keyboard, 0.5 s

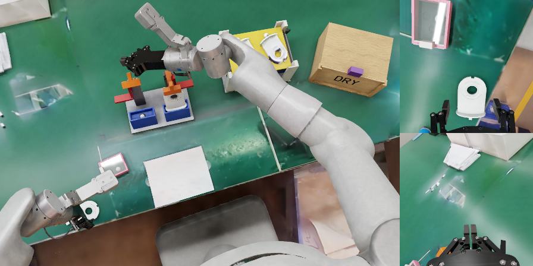R -193 856 399, -89 43 17, 33 34 88, 3. L -314 972 24, 3 100 6, 59 3 -81, 70. Camera 1036, 0 97 23, 100 0 0

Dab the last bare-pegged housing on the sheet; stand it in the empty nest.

R> x1 L> a10 f1 s11 k3 e3 j1
